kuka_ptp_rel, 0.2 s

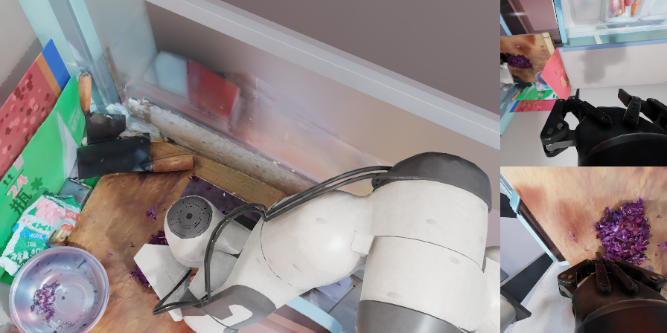R joints 36 10 -27 -151 11 160 114, 430 -210 40, 2 -2 -100, 88 -47 2, 0. L joints 3 -64 7 -161 4 127 6, 350 306 399, 50 2 -87, 2 100 3, 88. Camera 204 31 1250, 19 -37 -91, -89 -46 0

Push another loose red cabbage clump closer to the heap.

R: PTP_REL {A1 -1.10, A2 1.88, A3 0.58, A4 0.67, A5 2.77, A6 0.80, A7 0.14}
R: GRIP(0.0)
